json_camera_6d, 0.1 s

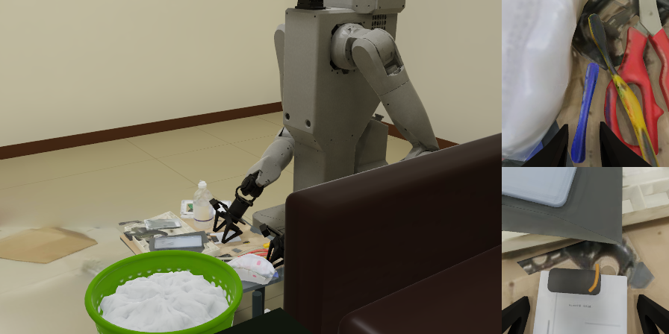R -111 245 1980, -56 82 7, -37 -32 87, 88. L 62 318 1792, -60 77 19, -14 -34 93, 26. Camera 927, 0 -94 -34
{"right": {"position": [-0.111, 0.245, 1.980], "rotation": [-0.740, -0.466, -0.486, -0.370, -0.321, 0.872], "gripper": 0.088}, "left": {"position": [0.062, 0.318, 1.792], "rotation": [-0.785, -0.533, -0.315, -0.142, -0.340, 0.930], "gripper": 0.026}}

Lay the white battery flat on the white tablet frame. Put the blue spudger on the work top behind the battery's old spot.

{"right": {"position": [-0.109, 0.245, 1.979], "rotation": [-0.739, -0.461, -0.491, -0.377, -0.322, 0.869], "gripper": 0.090}, "left": {"position": [0.062, 0.320, 1.790], "rotation": [-0.786, -0.530, -0.319, -0.150, -0.336, 0.930], "gripper": 0.026}}
